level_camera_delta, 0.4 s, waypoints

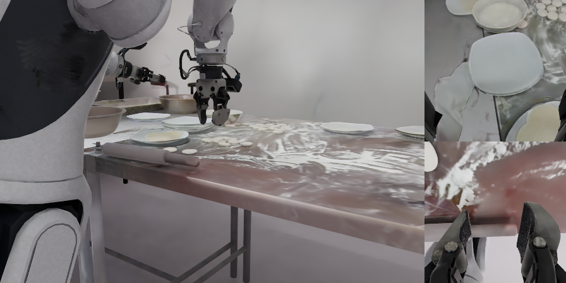R -2 155 1007, 1 100 0, 81 -1 -59, 50. L -206 59 1385, 68 29 68, 70 4 -72, 120. Camera 257, 0 20 98, 100 0 0

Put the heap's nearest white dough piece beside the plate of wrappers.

R509493491500501500501
